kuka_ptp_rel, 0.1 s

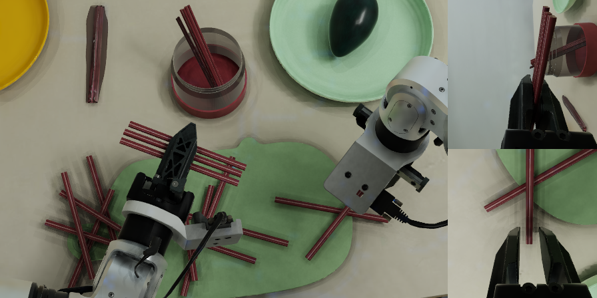R joints -76 -49 98 48 14 -46 71, 299 -170 26, -14 13 -98, 64 77 1, 18. L joints -46 38 -94 -29 31 74 20, 323 28 102, 93 -36 -1, 3 12 -99, 3. Camera 26 -20 833, 36 2 -93, 0 -100 -2

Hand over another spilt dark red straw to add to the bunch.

R: PTP_REL {A1 0.14, A2 0.18, A3 0.03, A4 0.22, A5 -0.10, A6 -0.04, A7 -0.15}
R: GRIP(19.0)
L: GRIP(0.0)
